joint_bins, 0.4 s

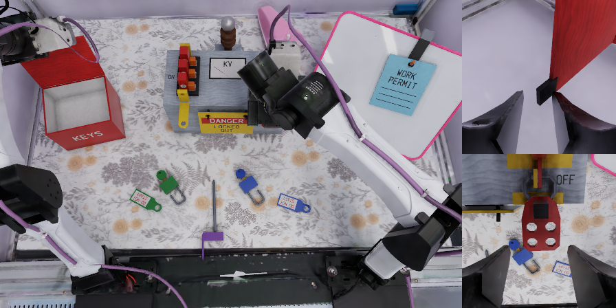R joints 41 103 103 -65 22 38, 331 -73 220, 54 -2 -84, -3 -100 0, 61. L joints 16 116 126 -63 2 93, 488 480 273, 58 13 -80, -78 -17 -60, 28. Camera 22 27 893, 31 -1 -95, -3 -100 0

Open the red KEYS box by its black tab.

128 128 128 128 128 128 178 128 130 132 124 128 128 81
